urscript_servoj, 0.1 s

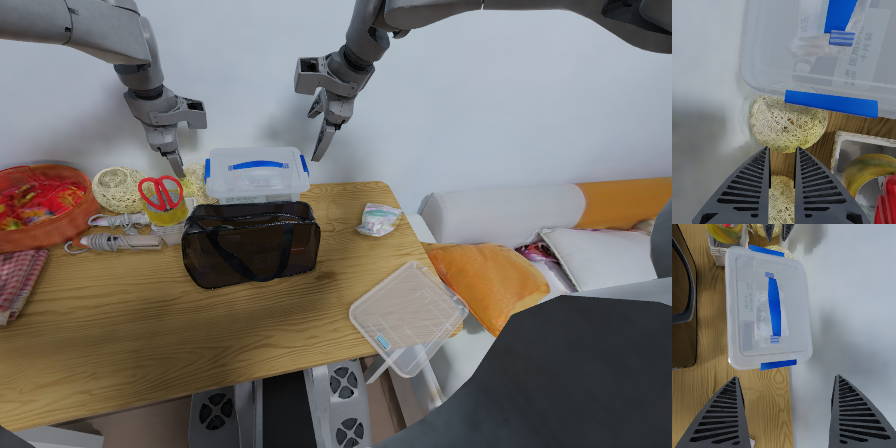R joints 45 -43 -119 -101 45 -43 35, 507 -122 264, 40 19 -90, 91 -4 40, 119. L joints -27 23 121 -58 -38 38 -50, 558 231 134, 24 6 -97, -95 -20 -25, 32. Base. Head -15 49. Camera -115 9 633, 63 -24 -73, -21 -97 13
servoj([0.7829, -0.7469, -2.0716, -1.7671, 0.7924, -0.7461, 0.6106]) # right
rq_move(2) # right
servoj([-0.4697, 0.4090, 2.1200, -1.0111, -0.6659, 0.6633, -0.8657]) # left
rq_move(187) # left
set_base([0.000, 0.000, 0.0000])
set_head([-0.2593, 0.8562])

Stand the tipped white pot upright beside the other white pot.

rq_move(0) # right
servoj([-0.4697, 0.3970, 2.1132, -1.0132, -0.6757, 0.6935, -0.8581]) # left
rq_move(185) # left
set_base([0.000, 0.000, -0.0007])
